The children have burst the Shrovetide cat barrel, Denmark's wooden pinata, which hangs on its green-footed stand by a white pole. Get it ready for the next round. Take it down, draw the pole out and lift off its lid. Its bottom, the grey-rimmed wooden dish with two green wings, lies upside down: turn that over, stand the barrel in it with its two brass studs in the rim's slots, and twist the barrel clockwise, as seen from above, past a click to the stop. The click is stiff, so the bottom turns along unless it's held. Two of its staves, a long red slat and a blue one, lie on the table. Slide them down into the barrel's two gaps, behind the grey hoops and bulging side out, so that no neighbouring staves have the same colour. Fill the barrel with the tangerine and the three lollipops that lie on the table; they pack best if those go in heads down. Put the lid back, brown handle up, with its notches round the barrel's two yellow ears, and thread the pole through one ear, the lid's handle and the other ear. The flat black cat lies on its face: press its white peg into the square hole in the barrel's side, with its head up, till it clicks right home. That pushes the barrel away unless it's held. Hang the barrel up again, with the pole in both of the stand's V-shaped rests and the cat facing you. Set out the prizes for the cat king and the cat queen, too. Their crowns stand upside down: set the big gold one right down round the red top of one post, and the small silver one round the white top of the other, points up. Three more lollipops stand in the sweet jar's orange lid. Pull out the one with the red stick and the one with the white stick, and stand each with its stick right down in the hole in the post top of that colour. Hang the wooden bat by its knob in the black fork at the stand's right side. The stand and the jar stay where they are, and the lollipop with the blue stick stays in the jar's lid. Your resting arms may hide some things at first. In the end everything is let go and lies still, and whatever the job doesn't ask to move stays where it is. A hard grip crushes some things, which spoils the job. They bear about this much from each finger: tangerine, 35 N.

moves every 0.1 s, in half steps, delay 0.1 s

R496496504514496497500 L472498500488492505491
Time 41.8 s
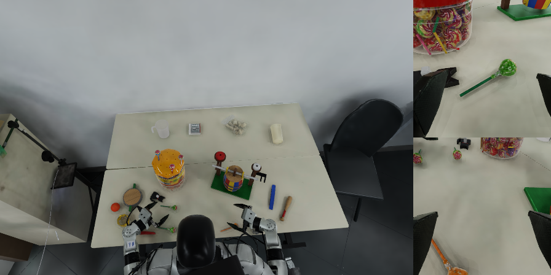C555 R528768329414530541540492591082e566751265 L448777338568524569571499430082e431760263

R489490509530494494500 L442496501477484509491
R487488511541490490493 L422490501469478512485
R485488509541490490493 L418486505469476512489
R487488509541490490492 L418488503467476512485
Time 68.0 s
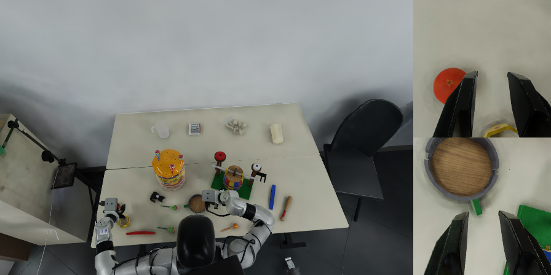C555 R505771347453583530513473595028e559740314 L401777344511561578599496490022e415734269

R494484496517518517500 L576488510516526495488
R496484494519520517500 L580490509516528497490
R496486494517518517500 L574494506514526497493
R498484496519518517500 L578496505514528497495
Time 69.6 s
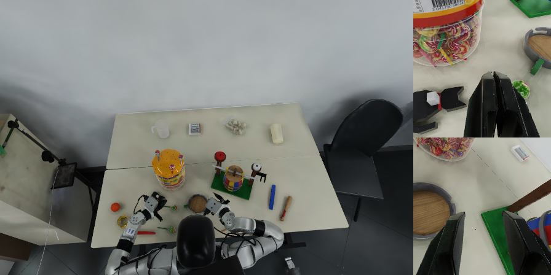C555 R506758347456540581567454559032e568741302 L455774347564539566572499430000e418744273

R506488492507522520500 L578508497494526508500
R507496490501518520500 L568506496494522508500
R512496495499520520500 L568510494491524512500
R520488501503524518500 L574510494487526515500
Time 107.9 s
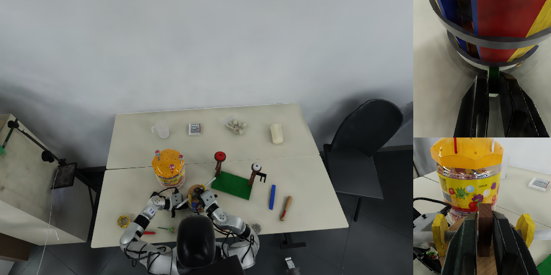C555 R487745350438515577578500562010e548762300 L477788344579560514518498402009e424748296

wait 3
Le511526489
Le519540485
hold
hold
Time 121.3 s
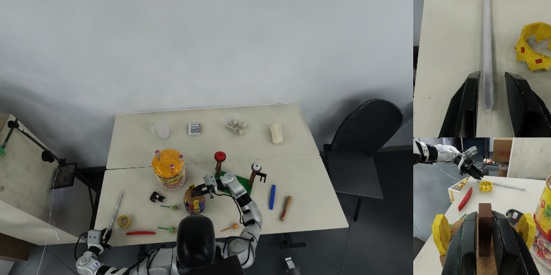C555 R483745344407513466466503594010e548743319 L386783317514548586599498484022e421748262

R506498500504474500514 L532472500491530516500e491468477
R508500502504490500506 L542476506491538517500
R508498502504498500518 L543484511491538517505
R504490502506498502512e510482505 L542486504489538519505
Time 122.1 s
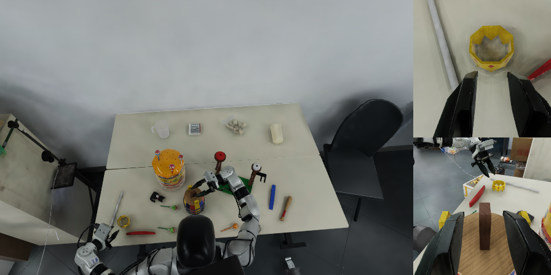C555 R486742345410516459459503591035e548737322 L398778315534567566583511446026e419740258

R502472500502532498500 L540490500485540521505e490460499
R498478498502538498500 L540490500485538521505e488458501
R496482496502540498500 L542490502487538517500
R494480496502540500500 L542488506491538516500
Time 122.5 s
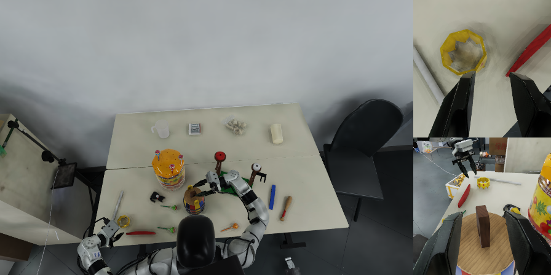C555 R487741345404520480481506598037e556737317 L405778314539578549567512427031e417734258

R494480498502542498500 L538488504489538519500
R496480500502542498500 L536490500487538521500
R498482500502542498500 L536488502487538521505
R498484500502542498500 L534488502487536519505e493462516
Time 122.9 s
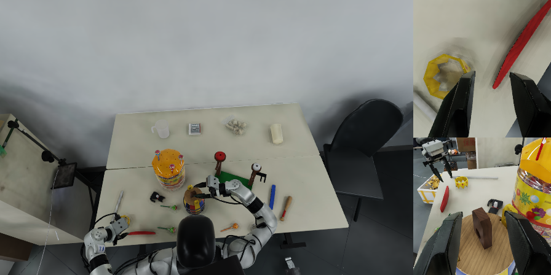C555 R486741345403523506508506600037e562737312 L412777314540586532547511413033e416729260

R500484498502542496506 L534488500487536519505e495460518
R500484498502544496506e517486485 L536488502489536519500
R502488500500544496500 L538486508493536518500
R502490498498544496500 L534488506491536521500
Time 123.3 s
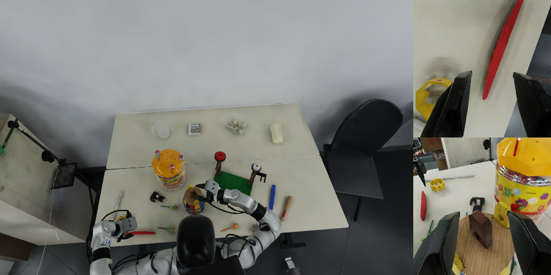C555 R486740345409526532534504594042e565736309 L418776312536592514526505403037e415723263

R502492500498544496500 L532488504487536521500
R504494500498544494500 L532488502487536521500
R504494500498544496500 L518490503493524514500
R504498498496544494500 L506494502500510506500
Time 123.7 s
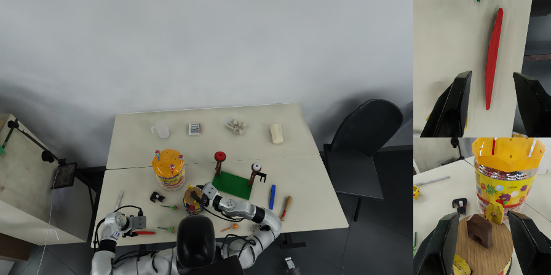C555 R486739346422529555558503581042e563736311 L424775312527596499505498400037e415720267

R506500500496546494500 L498494504
R506500500496546494500 L498494506
R508506500494546494505 L496494506e502488502
R510508503494546494505 L496496506e502488502
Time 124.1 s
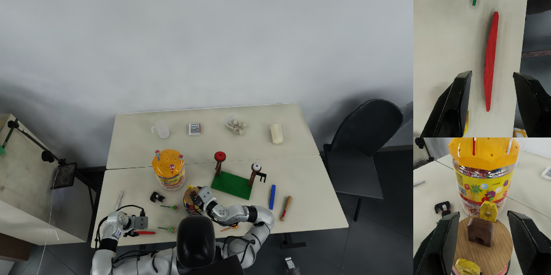C555 R486738345439532573577501564044e556737317 L424775311526596498504497400037e415719267

R512514507496540494500 L499494510
R512518509496534494500 L501492512
R507522512498524496500e481498511
R505518516502518500500e494496506
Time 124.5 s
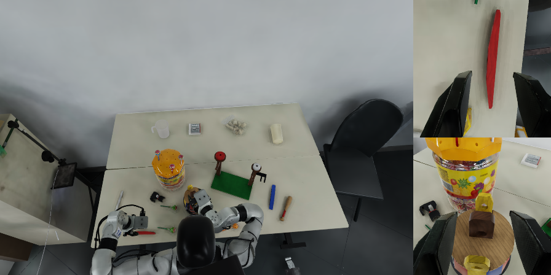C555 R485741344454536581587500550046e549739321 L424774313526597500503499400037e415718268

R507518516502512500500
R503514514502508502500
R501512514
R501512514
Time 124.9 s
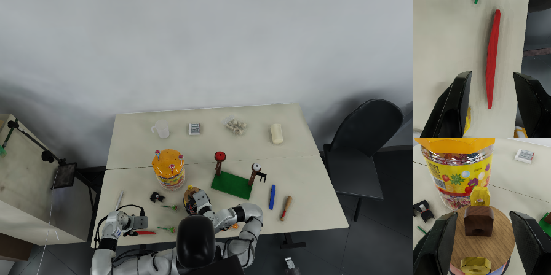C555 R486744346458536583589499546046e548739321 L424774313526597500504499400037e415718268

R501510512
R501508512e506494500
R501502510e504490502
R504498508 Le502490504
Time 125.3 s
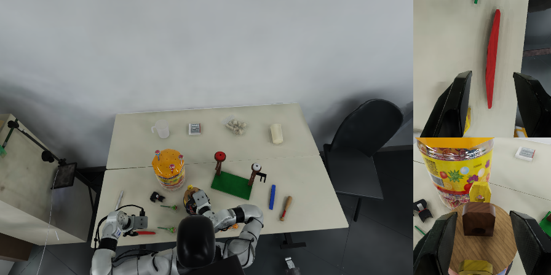C555 R486747347458536583589499546046e548740320 L424774313526597500504499400037e415718268

R504496506 Le502490504
R504494506
R504494506 L500496506
R504494506
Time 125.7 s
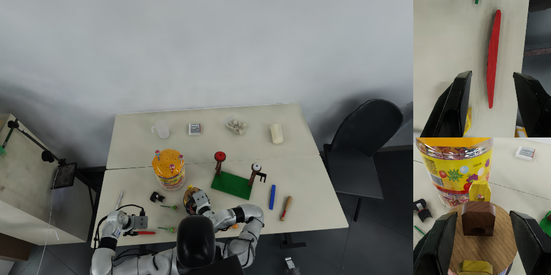C555 R486747347458536583589500545046e549740320 L424774313526597500503500400037e415717268

R502496506 L498504496
R502496504 L500502496
hold
hold
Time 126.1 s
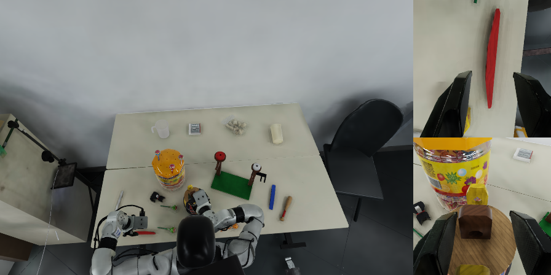C555 R486746348459535584590500544046e549739320 L424774313526597500504499400037e415717268

hold
hold
R498500498 L502524498
R494498498 L502546498500502500500
R492498496 L504562496
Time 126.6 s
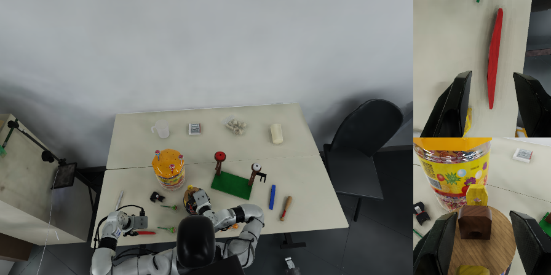C555 R485746348458535584589500545046e548739321 L424777313526597500504499400037e415717269

R492500496498502498500 L502564496
R494502496498502498494 L502556494
R492502494498502498494 L502548494
R496506496498502498460 L502528496
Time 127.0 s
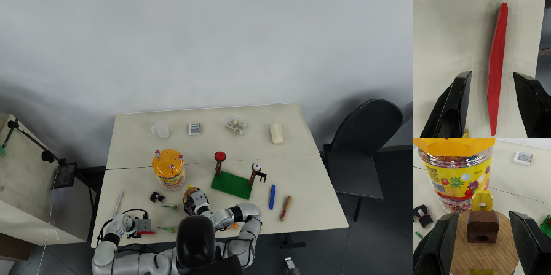C555 R484745347459534585590500543041e546739322 L425787313525597500502499400037e415716274

R498506496498500498460 L500514496
R500506498496500498474e502492502 L498504496
R500506498496500498475e502492502 L498504496
R500506498496500500475
